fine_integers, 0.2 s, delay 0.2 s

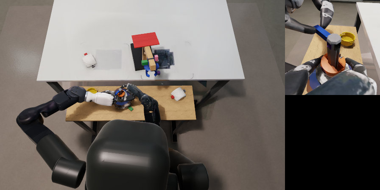R 433 107 44, -14 86 -49, 99 16 1, 45, tips -1 83 170, 6 146 175, -6 102 117, -26 105 118, -44 107 116. L 409 123 99, 65 -58 -49, -67 -75 0, 7, tips -6 89 179, -5 123 181, 9 98 122, 27 101 123, 45 104 119. Camera 12 -37 1085, 37 1 -93, 4 -100 0
43255,10734,4417,-14174,-16870,-8434,4505,-81,8333,16977,604,14613,17491,-643,10235,11749,-2602,10492,11775,-4410,10733,11608,40866,12281,9894,22850,-8730,13309,732,-625,8871,17927,-469,12286,18104,938,9817,12170,2663,10107,12347,4461,10418,11939

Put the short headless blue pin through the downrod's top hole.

43414,10540,4431,-14219,-16825,-8399,3716,-81,8319,16980,603,14582,17487,-643,10235,11749,-2599,10494,11764,-4409,10734,11602,41304,12017,9921,22942,-8709,13346,0,-623,8857,17931,-469,12258,18089,938,9817,12170,2663,10107,12346,4461,10418,11939
